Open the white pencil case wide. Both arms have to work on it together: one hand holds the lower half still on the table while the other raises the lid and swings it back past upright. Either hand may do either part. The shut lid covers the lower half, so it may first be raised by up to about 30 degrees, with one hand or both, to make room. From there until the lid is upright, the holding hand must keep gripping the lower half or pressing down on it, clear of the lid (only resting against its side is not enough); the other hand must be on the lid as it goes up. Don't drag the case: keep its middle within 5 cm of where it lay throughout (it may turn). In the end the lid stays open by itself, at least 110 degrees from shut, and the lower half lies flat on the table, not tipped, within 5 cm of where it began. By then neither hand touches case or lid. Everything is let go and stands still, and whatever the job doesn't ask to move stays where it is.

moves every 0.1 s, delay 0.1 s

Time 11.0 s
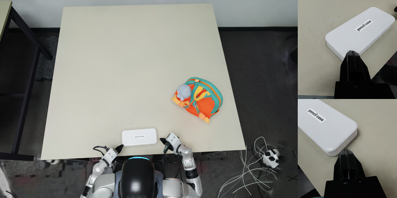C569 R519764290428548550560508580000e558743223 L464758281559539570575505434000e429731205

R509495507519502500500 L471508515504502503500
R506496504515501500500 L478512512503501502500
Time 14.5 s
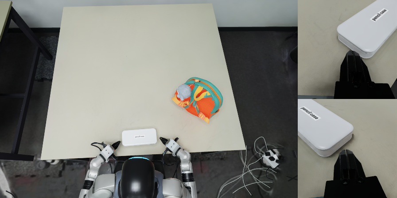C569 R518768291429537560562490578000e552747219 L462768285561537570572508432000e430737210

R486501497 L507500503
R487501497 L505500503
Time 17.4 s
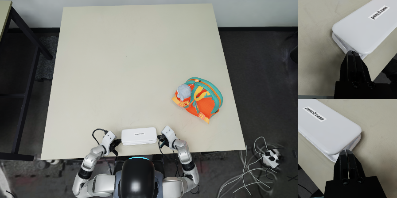C569 R514763292432562538563522575000e556744238 L463762287560564548574478436000e422737228

R498499499 L501498501
R498498499 L501498501
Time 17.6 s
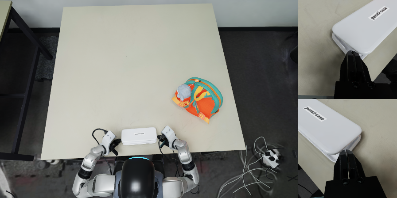C569 R514763292432562538563523575000e556744238 L463762287560563548574478436000e422737228

R498499499 L501498501
R498499499 L501498501
R498499499 L501498501
R498499499 L501498501
R498499499
R498499499
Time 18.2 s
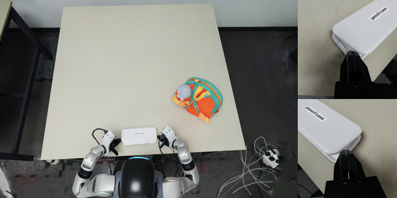C569 R514763292432562538563522575000e556744238 L463761288560563549574478436000e422737228

R498499499
R498499499
hold
R501499500 L499500499
R504499500 L496500499
R508500501 L493499499
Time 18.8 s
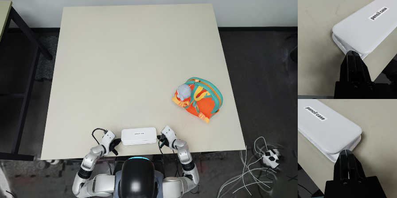C569 R513762291429560537560524576000e557744238 L464761287563562547572477435000e422737228

R515503504 L486502501
R516505503500503498500 L490505493505496502500
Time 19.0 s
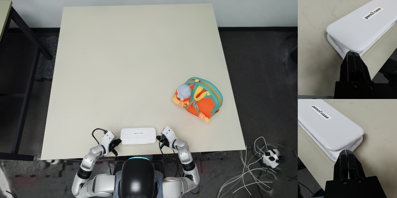C569 R514762291429560536559524577000e557744237 L463760287564561547571476434000e421736226

R513506500501502498500 L496507485510495503500
R511508498502502499500 L507505481517494504500
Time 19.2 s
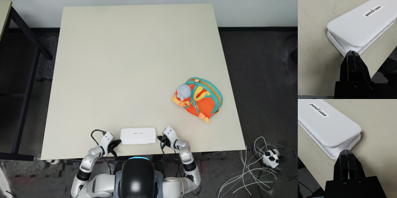C569 R515762291428560536559525577000e558743236 L463762284564560549572476435000e422735222

R511509497503501499500 L515504482521495504500
R510509497503501499500 L523503487522495504500e524493461
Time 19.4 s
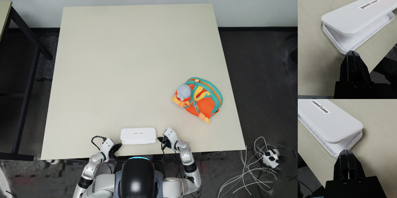C569 R515763289426557535557526578000e558743233 L465763279561553559575483437000e427734211

R509509498503502498500 L528504490521496504500e523495472
R508508500503502497500 L527504494516497503500
